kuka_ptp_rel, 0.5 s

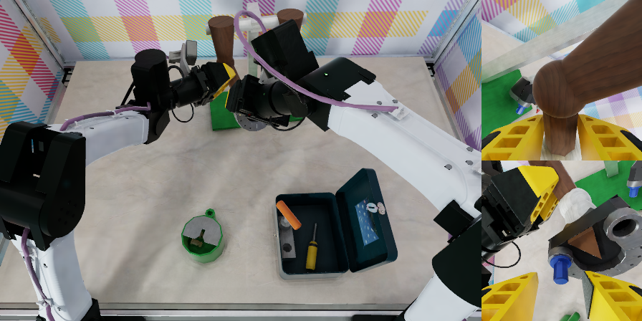R joints 37 106 98 -41 -6 44, 395 1 217, 48 47 -74, 3 -85 -52, 41. L joints -16 120 77 30 41 -58, 512 40 180, 52 -84 -16, -27 -33 90, 29. Camera 1 -3 701, 49 2 -87, 0 -100 -2

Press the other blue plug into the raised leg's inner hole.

R: PTP_REL {A1 0.13, A2 1.42, A3 0.19, A4 1.20, A5 0.08, A6 0.09}
R: GRIP(42.2)
L: GRIP(0.0)
